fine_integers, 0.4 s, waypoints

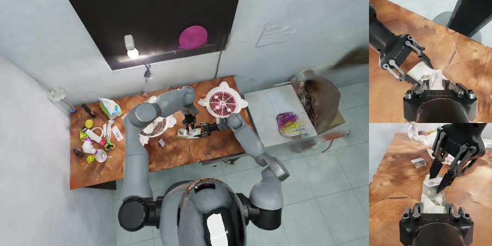R 450 -21 26, -1 82 -57, 100 1 0, 54. L 453 6 62, -37 -9 -92, -55 82 14, 31. Camera 48 44 1239, 36 0 -93, -4 -100 -2
44994,-2148,2624,-16346,-16513,-8518,5413,45259,581,6220,8334,-26219,-422,3134

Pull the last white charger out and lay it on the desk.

45008,-2168,2625,-16346,-16505,-8510,1349,45190,724,6920,8371,-26203,-427,0
